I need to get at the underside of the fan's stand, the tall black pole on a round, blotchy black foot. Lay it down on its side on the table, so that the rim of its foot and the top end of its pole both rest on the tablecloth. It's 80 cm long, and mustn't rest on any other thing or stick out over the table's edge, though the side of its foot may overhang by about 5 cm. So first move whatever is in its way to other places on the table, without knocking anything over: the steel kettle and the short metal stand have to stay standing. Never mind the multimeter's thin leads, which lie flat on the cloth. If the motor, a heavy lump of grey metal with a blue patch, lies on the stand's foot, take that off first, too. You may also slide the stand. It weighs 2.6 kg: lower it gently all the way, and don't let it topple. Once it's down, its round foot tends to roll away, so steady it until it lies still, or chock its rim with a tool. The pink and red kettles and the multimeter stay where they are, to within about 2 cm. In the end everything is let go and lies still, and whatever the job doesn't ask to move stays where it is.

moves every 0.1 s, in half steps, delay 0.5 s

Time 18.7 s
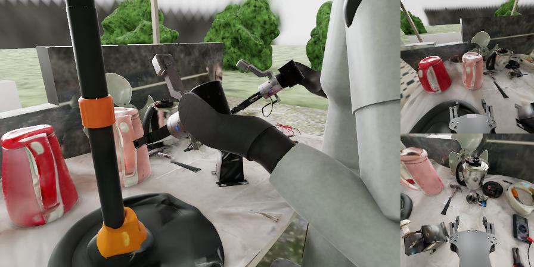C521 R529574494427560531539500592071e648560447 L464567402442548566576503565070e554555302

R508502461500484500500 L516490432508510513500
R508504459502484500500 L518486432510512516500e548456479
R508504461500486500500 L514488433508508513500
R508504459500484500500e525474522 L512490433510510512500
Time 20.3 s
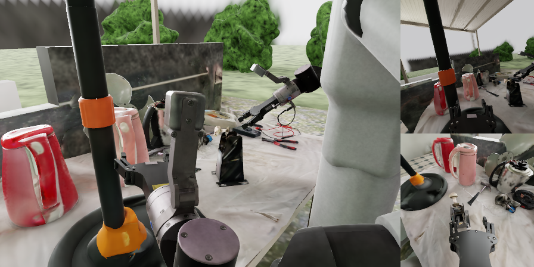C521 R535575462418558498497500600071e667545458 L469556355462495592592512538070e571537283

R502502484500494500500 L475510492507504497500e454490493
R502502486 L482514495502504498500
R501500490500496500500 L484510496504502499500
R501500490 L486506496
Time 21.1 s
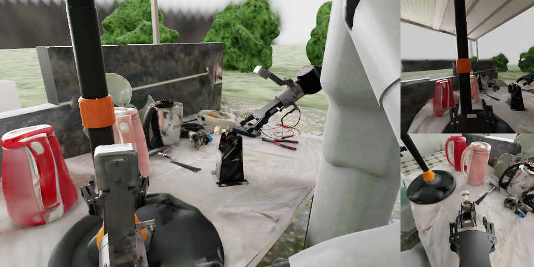C521 R536576455419558489487500599071e669542461 L458563350467485593594502533070e552541285

R503502496
hold
hold
hold
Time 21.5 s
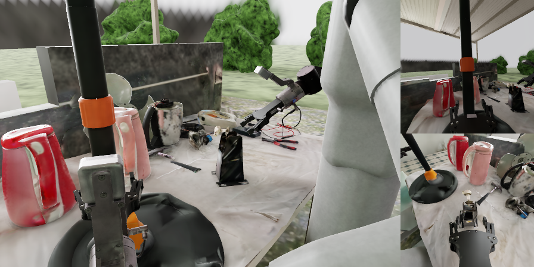C521 R536576453419557487485500599071e669542461 L455564349468483593595501533070e548540285

R476518497 L490494527502502498500
R453536493 L482488552
R460526494 L488488543
R466518495500500500500 L491490535
R464522497 L486492538e482492497
R464522495 L488490541500500500492e480490497
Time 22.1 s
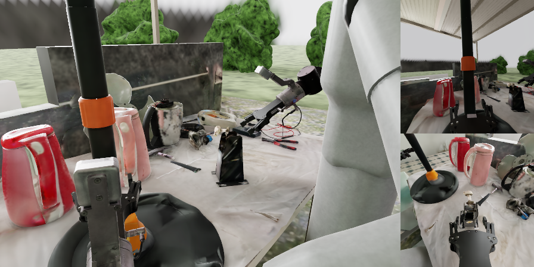C521 R536577452419557487484500599071e669542461 L454565350468483593595500532070e546540285

R468520495 L493494535498502500492
R482512497500500500460 L497496520500502500460
R494502499500502500460 L497496506500500502460
R498500500500502500460 L500500502500500500460
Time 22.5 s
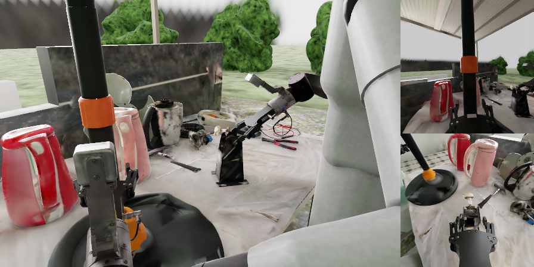C521 R528582451419557487484500599071e661548461 L451563358468482593595499532070e544541287

R500500500500500500460 L502500502500500500460
R500500500500500500460 L502500500500500500460
R500500500500500500460 L502500500500500500460
R500492500
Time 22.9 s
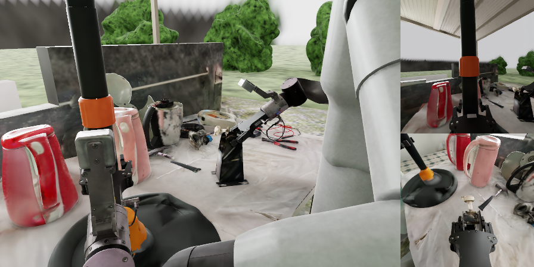C521 R523586450419557487484500599056e656551461 L450562363469483593595499532047e541540287

R500484500
R498468502
R495456503
R492452503
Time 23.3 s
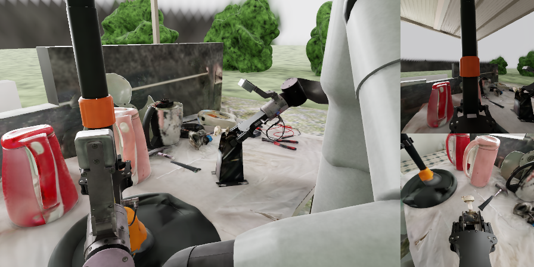C521 R523586450419557487484500599054e656551461 L450562363468483593595499532044e541540287

R492458503
R493464503 Le493490493
R494468501 Le491488493
R494470501
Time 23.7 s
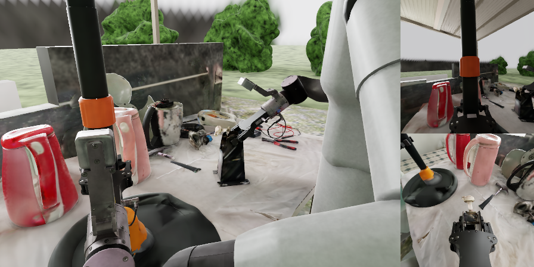C521 R524584450421559487484501599053e656551461 L450562363468483593595499532044e541540286

R494470501
R492468501
R492470501
R494476501
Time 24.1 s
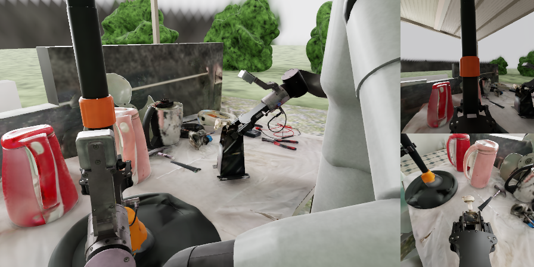C521 R524579450420559487484501599053e655551462 L450562363468482593595499532044e541539286

R494482501e499496510
R494484499e499496510
R494486499
R494486499
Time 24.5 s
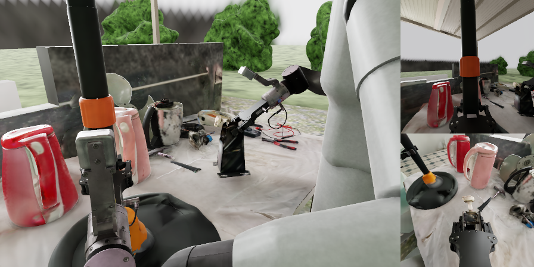C521 R524576450420559487484501599053e655552462 L450562363468483593595499532044e540539286

R494486499
R496488499
R498492500
R500496502
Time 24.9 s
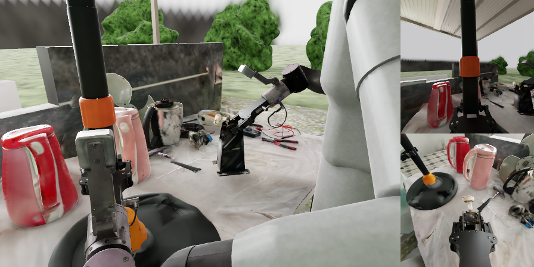C521 R524575451420559487485501599053e654551463 L450562363468483593595499532044e540539286

hold
hold
hold
hold
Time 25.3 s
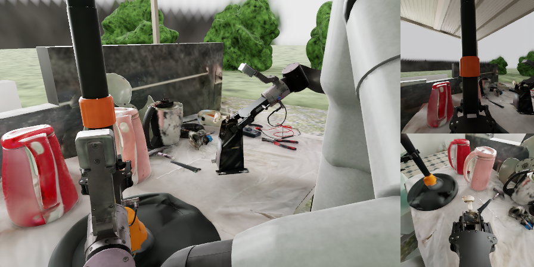C521 R523573450420558487484500599053e654551463 L450562363468483593595499532044e540539286

R521502519500502498490
R545502541
R555504553500506498490
R537506534
R538508530501504496490
R549504538
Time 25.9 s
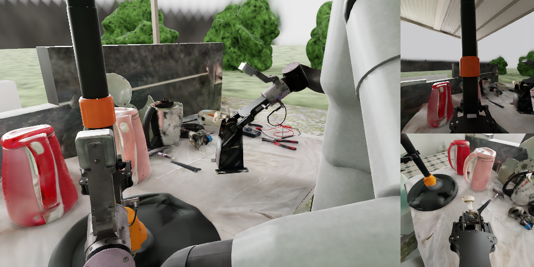C521 R524573451419557487484500599053e655550463 L450562363468483593595499532044e540539286

R557504551500506498490
R537508534
R538508530501504496490 L502500502e497490493
R549504540498504498490 L505500505500496500490e501488490
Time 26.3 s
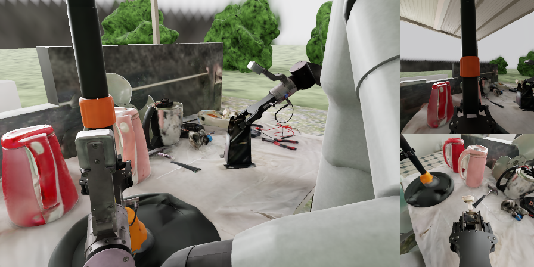C521 R532573459419558489487501599053e665543464 L450562363468483593595499532044e540539286

R557508553501506496490 L507500505
R539510534499504496490 L506500503
R541510534499504496490 L507500505500496500490
R550506542498504498490 L513500508500494500490
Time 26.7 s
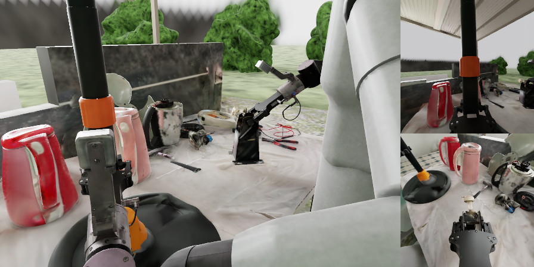C521 R541573467419558491490501599053e673536463 L450562363468482593595499532044e540538285

R558510557501508496490 L515500508500494500490
R539510538499506496490 L511500506
R539508536499506496490 L513500506502494500490
R550504542498506498490 L519500509502490500490
